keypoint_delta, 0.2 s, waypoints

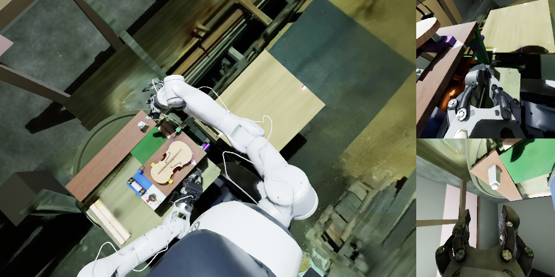R -265 930 223, -60 79 -10, 17 0 -99, 65. L -43 977 -60, 36 30 88, 87 25 -44, 0. Camera 1132, 0 99 10, 100 0 0

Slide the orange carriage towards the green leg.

R500498502499500505500501497 L505500506499501499499501499
